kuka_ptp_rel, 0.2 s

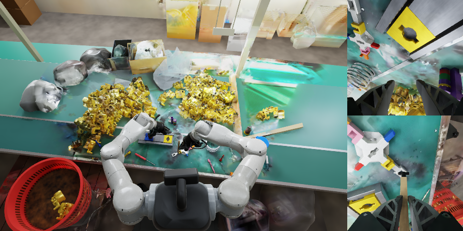R joints -15 -47 -9 -88 -119 -38 -38, 399 -29 114, -8 56 -83, -92 28 28, 11. L joints 19 -60 3 -56 115 -31 42, 532 35 112, 11 -66 -74, 82 49 -30, 32. Camera -119 31 1310, 54 -2 -84, -5 -100 -1

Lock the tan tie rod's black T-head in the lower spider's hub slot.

R: PTP_REL {A1 4.94, A2 -1.48, A3 -5.07, A4 3.06, A5 -11.43, A6 11.98, A7 -10.48}
R: GRIP(0.0)
L: GRIP(32.8)
